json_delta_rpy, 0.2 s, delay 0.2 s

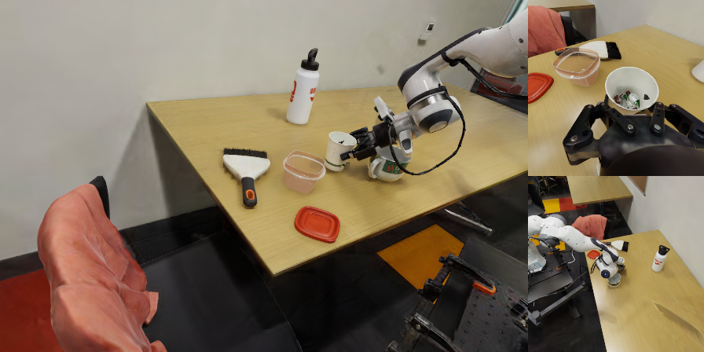R 605 -363 68, 66 46 -60, 58 -82 1, 78. Camera 257 552 544, 47 -69 -55, -75 -64 16

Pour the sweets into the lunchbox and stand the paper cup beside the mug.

{"arm": {"position": {"x": 5.7, "y": 7.4, "z": 36.1}, "rotation": {"roll": -2.1, "pitch": -2.0, "yaw": 1.4}}}
